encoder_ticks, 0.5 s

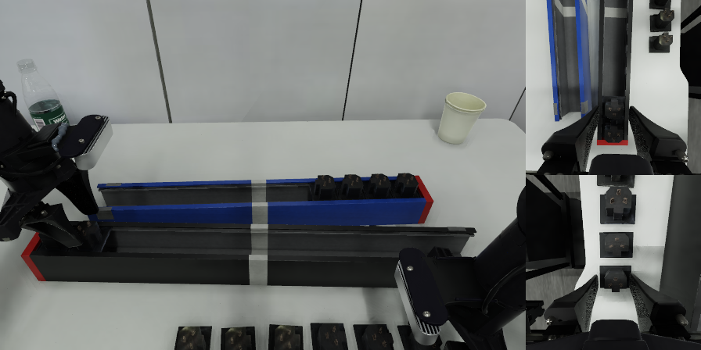R joints 14 92 -30 24 33 -96, 195 -199 21, -1 24 -97, 100 1 -1, 51. L joints -3 102 -67 -19 60 100, 322 230 92, -2 -28 -96, -100 4 1, 48. Camera 8 -5 435, 76 -1 -65, -1 -100 0
2211,3094,1703,2327,2420,951,51,2018,3206,1290,1836,2734,3184,48

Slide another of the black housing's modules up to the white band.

2236,3027,1655,2273,2514,1049,52,2018,3206,1289,1836,2735,3181,47
